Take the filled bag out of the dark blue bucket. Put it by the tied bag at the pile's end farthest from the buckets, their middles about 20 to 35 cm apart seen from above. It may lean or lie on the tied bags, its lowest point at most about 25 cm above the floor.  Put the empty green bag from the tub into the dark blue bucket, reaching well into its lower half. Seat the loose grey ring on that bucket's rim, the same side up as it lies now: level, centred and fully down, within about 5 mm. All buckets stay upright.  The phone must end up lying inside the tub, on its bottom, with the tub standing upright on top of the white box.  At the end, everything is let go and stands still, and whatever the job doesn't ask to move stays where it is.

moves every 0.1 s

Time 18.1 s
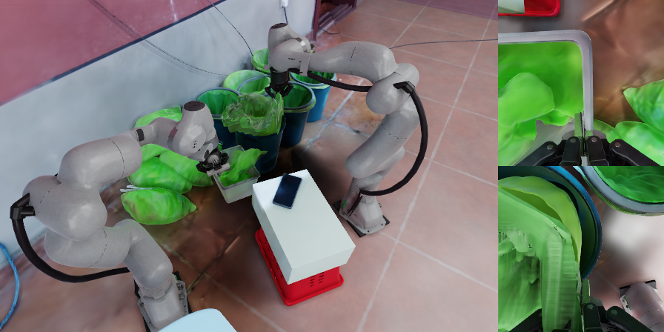C546 R533708554506600496597496525006e618640477 L467727460513599504410513458004e393643359

R516422495 L508422499501497502497
R519422493502500503493 L508424500500497502497
R520422491502500503493 L508425501500497502497
R521422490503500503493 L509425502500496503497
R522423489503500503493 L510425503500496503497
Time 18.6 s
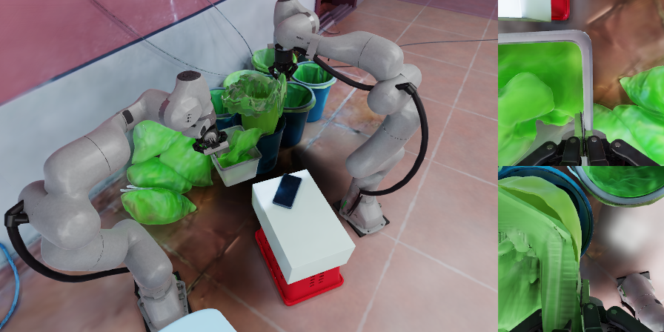C546 R536683553502600498597498524006e620639476 L467698458513599506410514458004e391644355

R521428489502499503493 L510448504500496503497
R521435490502499503493 L511471507499497502497
R519444492501499503493 L511492509498497503497
R517460494 L511503510498497503497
R516466495 L511505510498497503497
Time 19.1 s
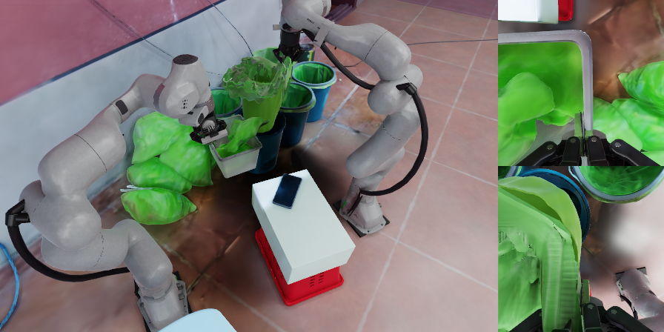C546 R539665551498600501597501524006e620639476 L467687456513599507410515458004e392644355

R515471495500499501493 L511503510498497503497
R514472496 L510502509499497502497
R513473497 L507502507499498502497
R513475497 L504501504
R512478498
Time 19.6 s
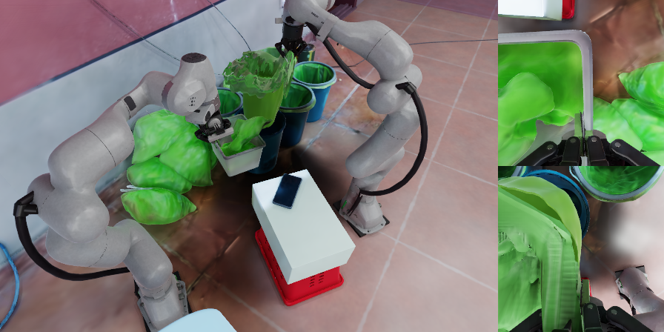C546 R540658550497600502597502524006e620639477 L471688459510599506411512456004e395642359

R512480498500499500493 L498499499
R512480498 L497499498
R513480498 L497500498
R513482498 L497500498
R513485498 L497500498
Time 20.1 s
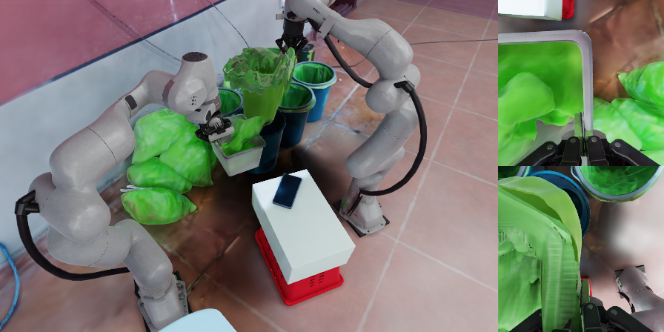C546 R540654550496600502597503524006e619640478 L471688459510599506411512456004e396642359

R512488498 L498500498
R512490498 L498500498
R512491498 L498500498
R512490498 L498501498
R511491499 L498502498
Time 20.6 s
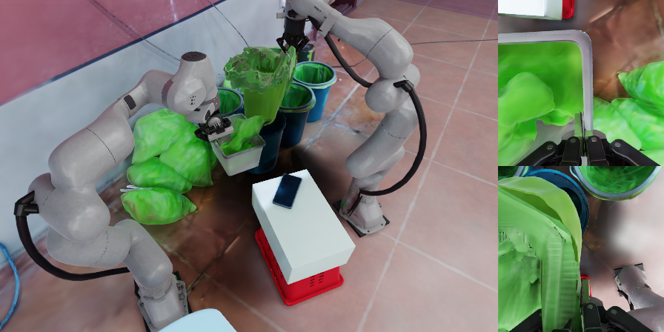C546 R541653549497600502597503524006e619640479 L470687459510599506411512455004e395642359

R509493501 L499502498
R506497502 L499503499
R503500502 L500502499
R501502501
hold
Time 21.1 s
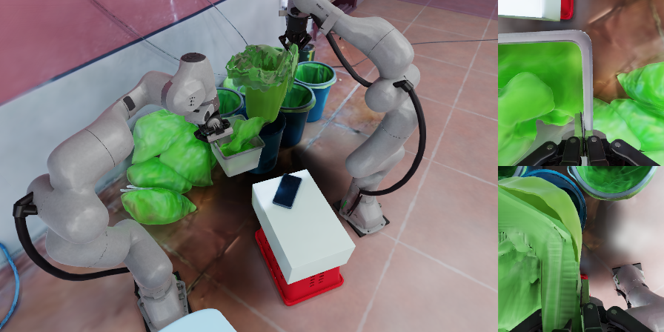C546 R543651549497600502597503525006e619640479 L470688459510599505411512455004e395642358

hold
hold
hold
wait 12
R494499488 L509501491500496500497
R488499476500500501493 L518501482500493500497
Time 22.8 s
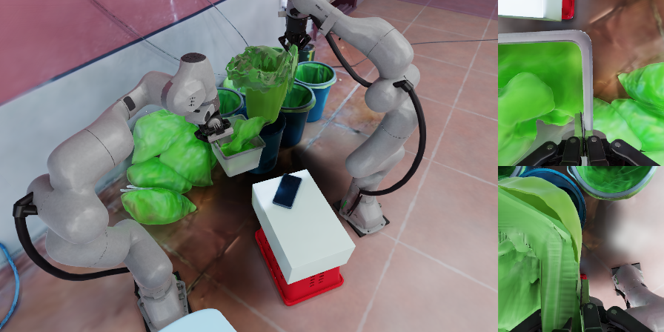C546 R542652549498600502597502526006e619640478 L471688458511599506412512455004e395643358

R481499464 L527501473500489500497
R478499455499502502493 L532500468500486500497
R477500450498503502493 L532500466500485500497
R483500461498503502493 L522500476500488500497
R483500461497503503493 L521501477500488500497
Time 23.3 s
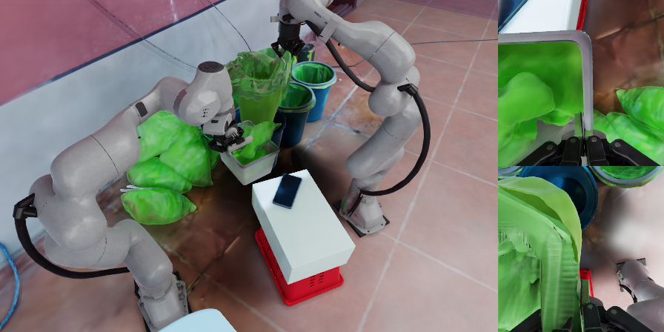C546 R535652535498600503596501527006e619640475 L483688447509599507418512444004e396643355

R482500460496503503493 L522501476500487499497
R478501455496503503493 L527501472500486499497
R482500462497503503493 L521500477500488500497
R481500460497503503493 L522500476500488500497
R481500459496503503493 L523500475500487500497
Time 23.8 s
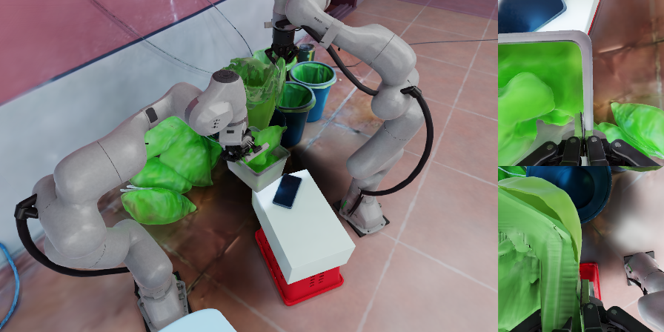C546 R528652523498600502596502527006e619640472 L493688436509599509427512433004e398643354

R478499455496503503493 L527499472500485500497
R482499463496503503493 L522499479500488500497
R481500462497502503493 L524498479500487500497
R480501461496502503493 L526497478500486499497
R477502457496503503493 L531497475500485499497
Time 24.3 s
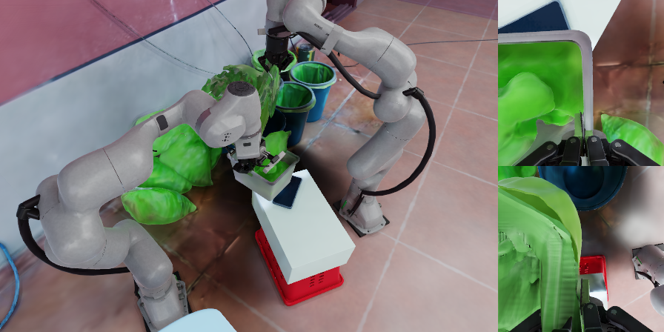C546 R522653509497600501596503527006e618640470 L502689425508599511437513423004e399643351

R481501466496503502493 L525496482499488500497
R481506468496503502493 L528495481499488500497
R480510470495503502493 L531495481498487500497
R478514468495503501493 L536496477498485500497
R482511474495502501493 L530496483498489501497
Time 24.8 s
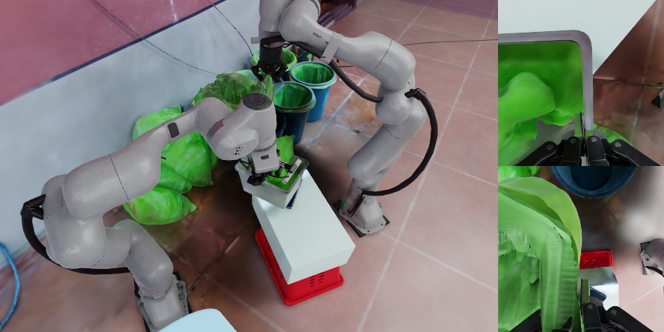C546 R516656499497600501596502527006e618640469 L511689414507599513449515415004e402643350

R482515475495502501493 L532496482498488501497
R481519477495502501493 L533495481498487501497
R479525476495503500493 L537495476497485501497
R483520480495503500493 L529495482497489501497
R483525482495503500493 L530495480497489501497
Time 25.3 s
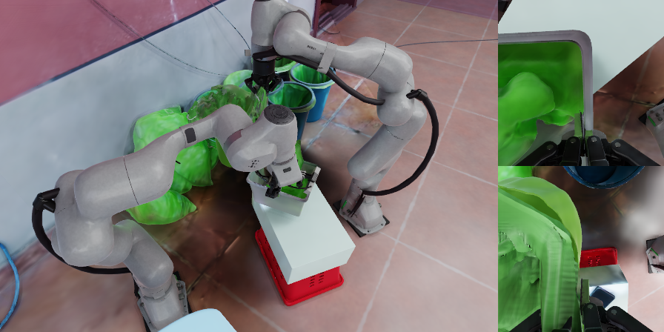C546 R511664492499600501596501527006e618640468 L522690405506599514461516409004e408642352

R483529485495503500493 L530495479497487502497
R482535485494503499493 L534494474497485502497
R486528486495503499493 L528494480497488502497
R486531487495503499493 L529494481497489502497
R485534488495503499493 L529494482497487502497
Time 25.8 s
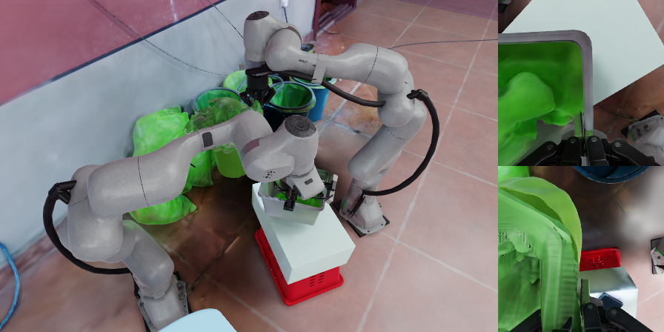C546 R507676489501600500596499527006e618640467 L532690394505599514474514404004e414641355

R484540489495503499493 L532493479498486502497
R486533490495503499493 L527493485499488503497
R486534490495503499493 L529493484499488503497
R486536490495503499493 L530493484499487503497
R484540490496503498493 L534493481499486503497
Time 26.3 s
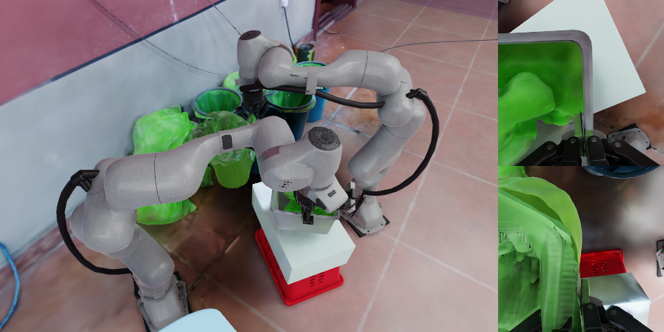C546 R504690488504600499596496527006e617640468 L542690383504599513488514402004e422640360

R487532491496503499493 L528493487499489503497
R488534492497503499493 L527497489499490502497
R489536494497504499493 L526502491499490502497
R489541495498504499493 L526505490499489502497
R490533495498504499493 L520504492499491502497
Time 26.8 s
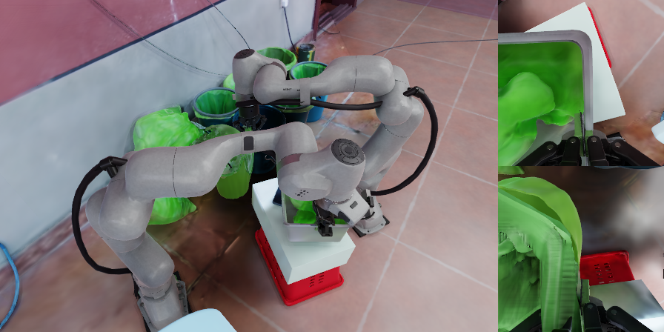C546 R501705486506600497596495527006e615640469 L551692375502599513500513401004e431641367

R491534496498503500493 L514508497499494502497
R492535496498503500493 L508512503499496502497
R493535497499503501494 L505514507500497502497
R494532497499503500494 L504514508501497502497
R494527497499503500494 L504512507502497501497
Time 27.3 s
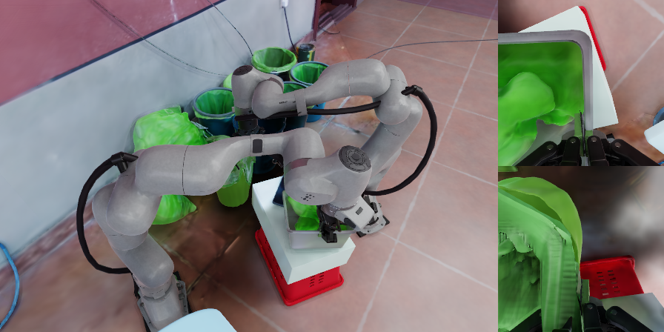C546 R501719486507600497596494527006e614640470 L552697374500599511502511401004e434642370

R494521497499503500494 L504510507
R493517497499503501494 L505508507
R493514496499503501494 L504507507
R493511496499504501494 L504507508
R493508496499504501494 L504508508
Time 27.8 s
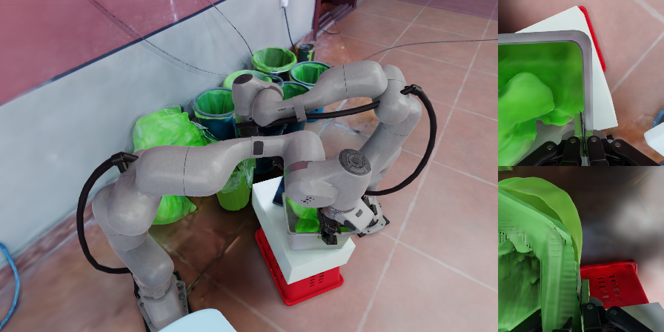C546 R501726486507600497596494527006e614640470 L553698373500599511503511401004e434642370

R493507497498504501494 L503507508
R493507497498503501494 L503507509
R492508497498503500494 L503506509
R492506496498503500494 L503506509
R493505496498503500494 L503505509
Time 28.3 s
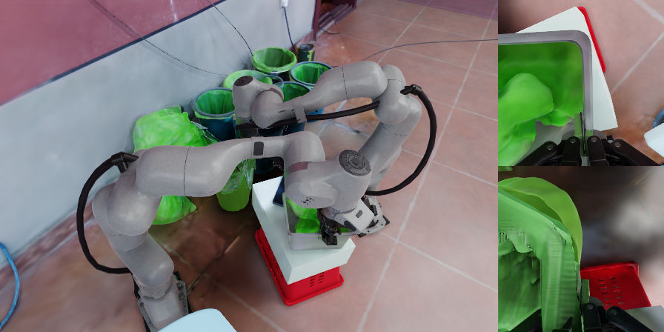C546 R501728486507600497596494527006e613640470 L553698373500599511503511401004e434642370

R493505496498503500494 L503505509
R493505496498503500540 L502505508501499501529
R493505496498503500540 L502505506501499501529
R493505496498503500540 L502505505500500501529
R494503497498503500532 L502503501499500500516
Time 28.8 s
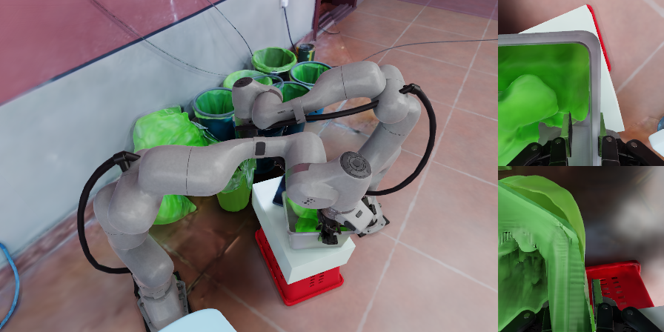C546 R500730486507600496596494526036e613641471 L553701376499599513504513401031e435642371

R495500498499502500520 L502498498
R496497499500501500507 L501495497
R497494500 L499493497
R498494500 L499493497
R500495500 L498494499
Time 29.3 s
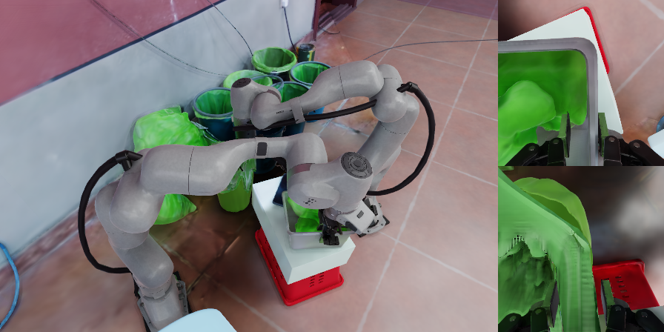C546 R499730485506600496597495525050e612641473 L554701375499599513503513401033e436642372

R502497500 L498495500
R503499500 L497497500
R503500500 L496498500
R503500500 L496499500
R502500500 L496500500
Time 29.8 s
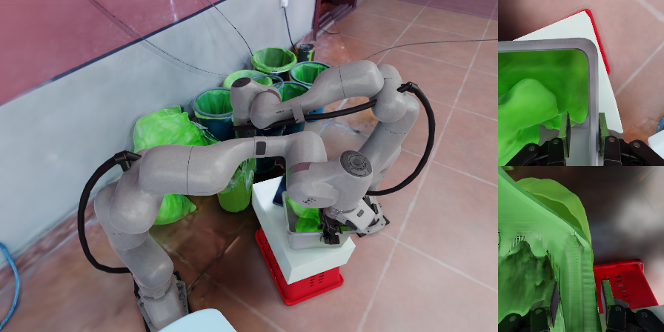C546 R499729485507600496597495525050e612641473 L554699376500599513504513401033e435642371

L497501500
L497502499
L497502499
L498502500
L498502500
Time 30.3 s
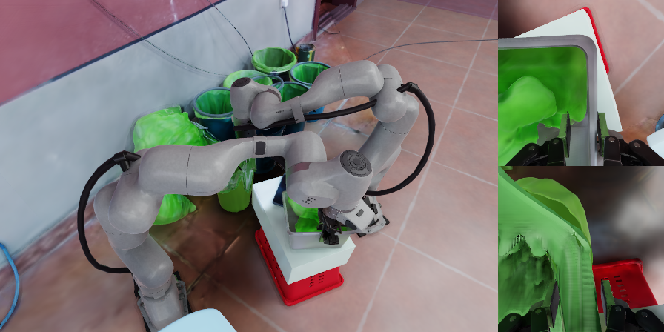C546 R499729485507600496597494525050e612641473 L554699375500599513504513401033e435642371

L499501501
hold
hold
R500486501500500500530 L499487499
R501472501500500500530 L499474497
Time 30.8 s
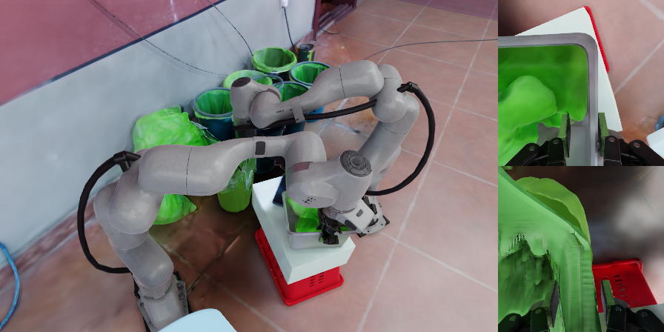C546 R499728485507600495597494525056e612641473 L553699375499599513504513401033e435642371

R501449501500500501529 L492458495500501500540
R501432501500500501517 L487446494499503500540
R503433499499500502500 L475454495497505500540
R506441496498499503500 L466466497496507499540
R507452493496498504500 L458479503497508499530
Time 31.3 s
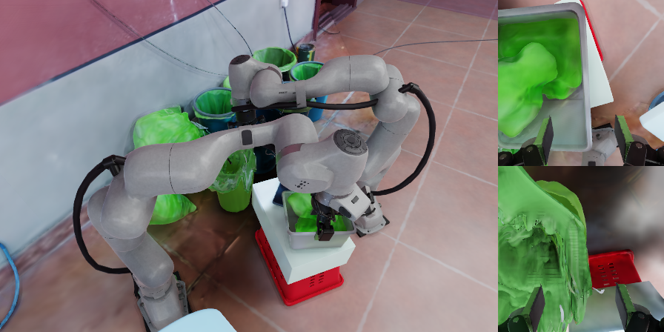C546 R499707486507600495597494525079e613641472 L546684373499600509500509400077e430641367

R507470492496497503500 L467489507499506499517
R510480488492494505500 L463494508500506500505
R512487484489492506500 L460496506500506500500
R516489481487490507500 L455496506499507501500
R515492485490492507500 L464497506499506500500
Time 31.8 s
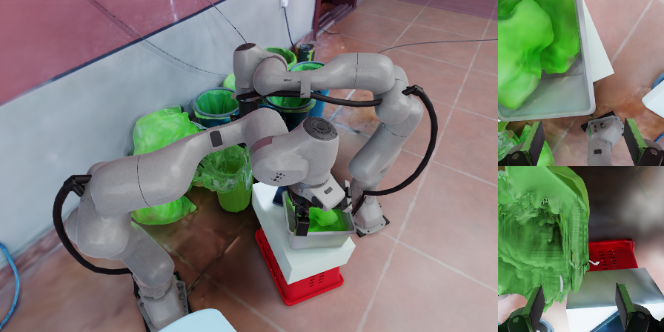C546 R501699482503599486595501531079e616640470 L531680374500600506493506400088e418641356

R518494484490492507500 L462496505499506500500
R519495482489491508500 L460496504498507500500
R521494480487490509500 L454495503498508500500
R518496484490492508500 L464497502498507500500
R518495484490492509500 L463496501498507500500
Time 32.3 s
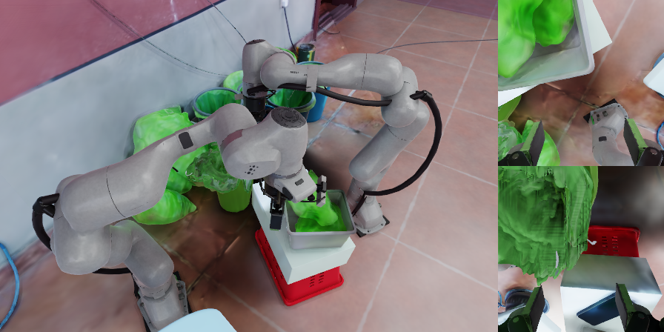C546 R505696477499596473591511539079e621640466 L517677376500600503486503401088e407643348

R518495482489492509500 L461497501498508500500
R520494479487490510500 L456496501497508500500
R517496484489493509500 L466498501498507500500
R519494481487491511500 L479500500499504500500
R522492476484489512500 L492503499
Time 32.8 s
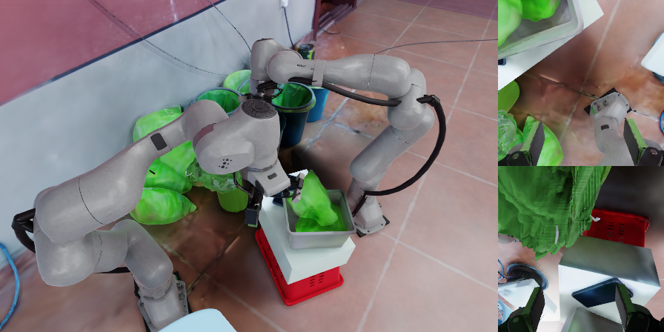C546 R510694471496591460585524546079e626640463 L504675376501600501480501402088e398646343

R525491472480486514500 L499504499
R527490471479486515500 L502504500
R527491471478486516500 L502504500
R526492471478486516500 L503502500
R525494471478486516486 L503501501
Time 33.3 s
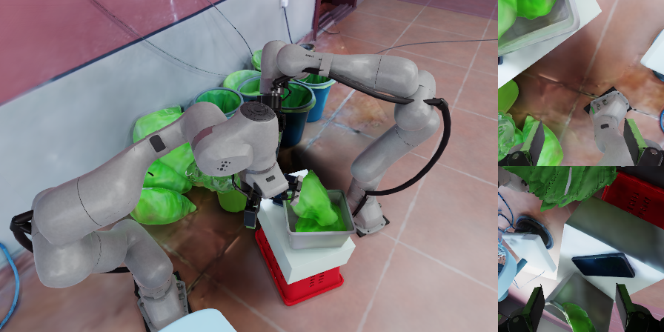C546 R518690462495577437571547552079e632641462 L503676376500600500479500402088e397646342

R524494471478487516486 L503500502
R523495472478487517486 L503500503
R523496472477487517500 L503500503
R523497473477487517500 L503499503
R522497473477488516500 L503499502
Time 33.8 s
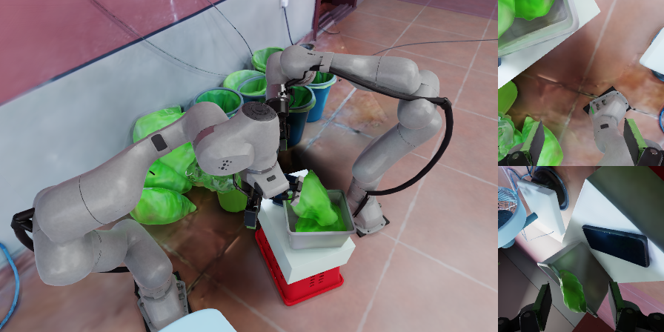C546 R527689453500557418553569549065e635641464 L504677376500600499478499402088e397646343

R521497473477488516500 L502498502
R520498474476488516500 L501497501
R518498474476488516500 L501497501
R517499475475488516500 L500497501
R515499476475488515500 L500498501
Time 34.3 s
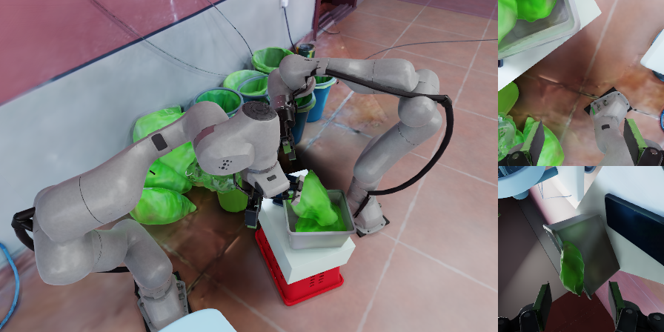C546 R536688444511535407533587537065e635640466 L504676376500600500478500402088e398646343

R514499477474488515500
R507499485480493511500
R505498486481494511500
R504497487482495510500
R505496487483495510500
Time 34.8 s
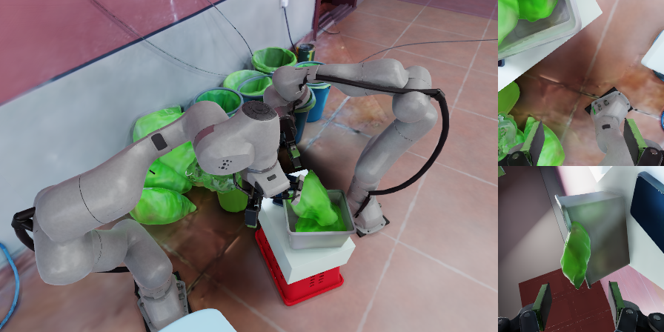C546 R542689438522517404519596522065e631640470 L504676376500600500478500402088e398646343

R502497490486497508500
R501497491487498508500
R500497492488499507500
R501497492488499507500
R501497491487499507500
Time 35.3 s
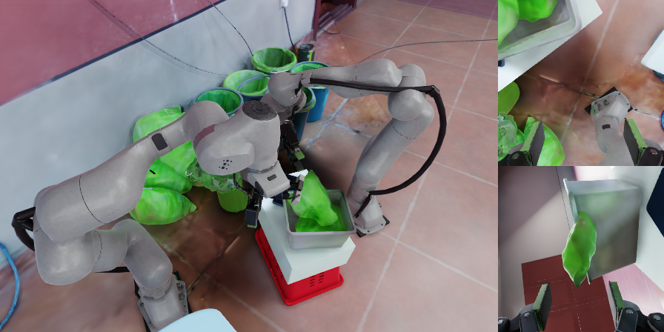C546 R544689435529509405513598513065e628639472 L504676376500600500478500402088e398646343

R501498491487499507500
R500498491488500507500
R497498494490501505500
R496498496492503504500
R495497497494503504500
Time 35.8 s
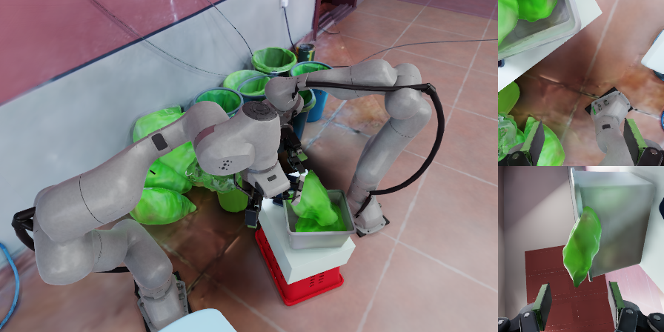C546 R546689433534503406509599507065e625639473 L504676376500600500478500402088e398646343

R494497497494504504500
R494497497495504503500
R494497497495504503500
R496499498496504502500
R497500499497503502500
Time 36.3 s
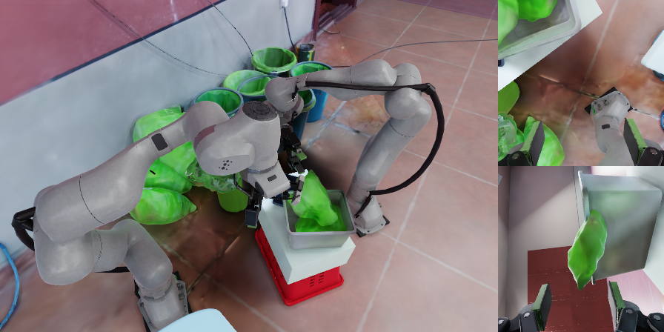C546 R545688432532500405507600502065e625639473 L504676376500600500478500402088e398646343

R498501500
R498501500
R498501500
hold
hold
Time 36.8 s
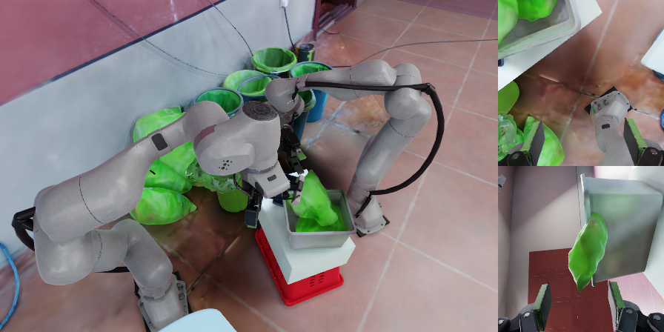C546 R545688432530499405506600501065e625639474 L504676376500600500478500402088e398646343

hold
hold
hold
R504500488
R508500477
R511500469
